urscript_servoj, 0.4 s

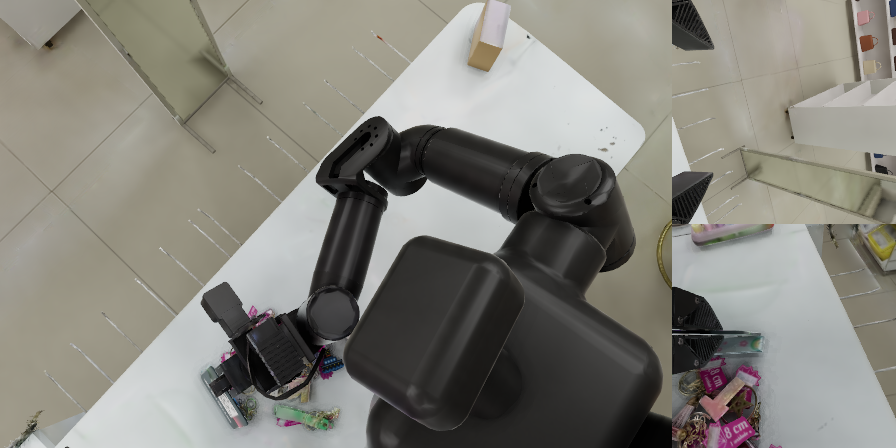R joints 126 -176 -84 -115 -129 -38 -68, 248 253 60, 19 53 -83, -28 -78 -56, 3. L joints 5 34 47 -142 -18 80 -92, 374 438 252, 75 -31 -58, -39 -92 -1, 103. Camera 161 29 1007, 10 -13 -99, -81 -59 0
servoj([2.1987, -3.0723, -1.4708, -2.0120, -2.2565, -0.6691, -1.1926]) # right
rq_move(247) # right
servoj([0.0799, 0.6018, 0.8197, -2.4800, -0.3098, 1.3951, -1.5991]) # left
rq_move(0) # left

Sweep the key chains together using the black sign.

servoj([2.1455, -3.1101, -1.5150, -2.0324, -2.2797, -0.6845, -1.2981]) # right
rq_move(255) # right
